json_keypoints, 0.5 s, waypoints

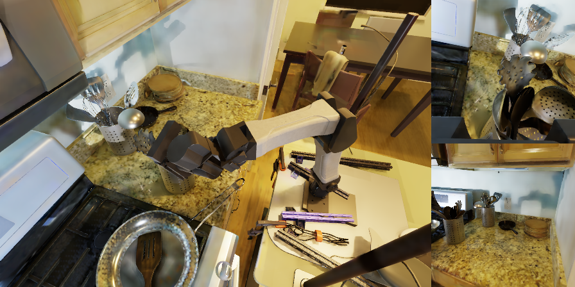R 472 194 227, 87 -25 -43, -12 -94 31, 33. Camera 242 491 704, 22 -63 -75, -94 -33 0
{"arm": {"points": [367.6, 223.6, 278.6, 474.7, 218.7, 218.6, 468.5, 168.8, 234.9]}}

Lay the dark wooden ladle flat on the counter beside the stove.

{"arm": {"points": [392.5, 208.8, 278.3, 496.2, 220.1, 213.3, 497.6, 169.0, 228.4]}}
